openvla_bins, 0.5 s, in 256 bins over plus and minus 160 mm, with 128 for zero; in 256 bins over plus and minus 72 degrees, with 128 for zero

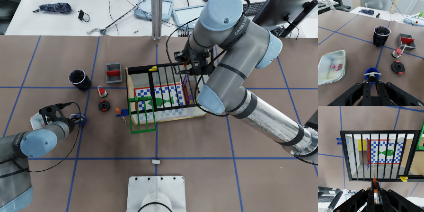R 116 -185 620, -6 5 100, -99 12 -6, 12. L -417 68 736, -19 -14 97, 93 -33 14, 18. Camera 796, 1 -35 -94

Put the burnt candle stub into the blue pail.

128 128 128 128 128 128 0 128 128 129 128 128 128 0
